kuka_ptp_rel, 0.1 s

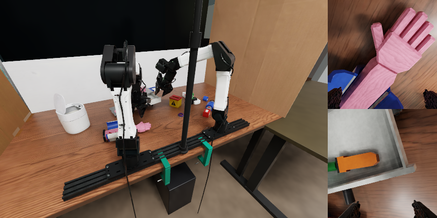R joints 30 95 74 -40 -2 40, 354 -40 161, 39 25 -89, -11 -94 -32, 46. L joints -23 94 68 -67 -1 40, 250 148 117, -5 5 -100, -89 -46 2, 68. Camera -386 284 528, 77 -37 -51, -43 -90 0

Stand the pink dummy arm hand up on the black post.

R: PTP_REL {A1 -0.31, A2 0.06, A3 -0.35, A4 3.60, A5 -2.41, A6 -5.86}
R: GRIP(45.5)
L: PTP_REL {A1 -0.79, A2 -0.82, A3 -2.12, A4 0.70, A5 -1.43, A6 5.56}
L: GRIP(68.2)
